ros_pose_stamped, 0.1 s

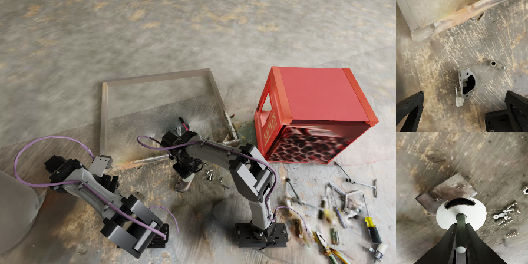R 223 57 89, -1 -1 -100, 65 -76 0, 8. L 151 363 165, 33 -7 -94, -17 -98 1, 89. Camera -135 32 929, 56 -2 -83, -1 -100 2
right_pose: {position: {x: 0.2233, y: 0.0566, z: 0.0895}, orientation: {x: 0.938, y: 0.346, z: -0.008, w: 0.003}}
right_gripper: {position: 0.0081}
left_pose: {position: {x: 0.1513, y: 0.3626, z: 0.1654}, orientation: {x: 0.982, y: -0.085, z: 0.169, w: 0.020}}
left_gripper: {position: 0.0887}

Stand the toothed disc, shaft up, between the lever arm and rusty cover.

right_pose: {position: {x: 0.2027, y: 0.1301, z: 0.0936}, orientation: {x: 0.948, y: 0.317, z: -0.005, w: 0.005}}
right_gripper: {position: 0.0000}
left_pose: {position: {x: 0.1514, y: 0.3625, z: 0.1653}, orientation: {x: 0.982, y: -0.085, z: 0.170, w: 0.020}}
left_gripper: {position: 0.0896}
